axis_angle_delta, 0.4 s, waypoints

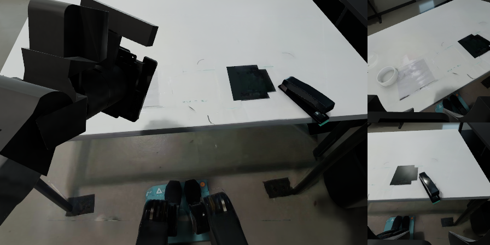R 391 -295 176, 82 19 -53, 21 -98 -3, 68. L 384 202 194, 84 -8 -54, -21 -96 -19, 50. Camera 100 67 521, 59 5 -80, 13 -99 3

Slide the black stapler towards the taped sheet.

right position: 9.4 -3.3 -9.1; rotation: 0.21 -0.48 0.85 25.4; gripper: 6.8
left position: 5.5 -5.1 -3.6; rotation: 0.65 -0.45 -0.61 29.2; gripper: 5.1
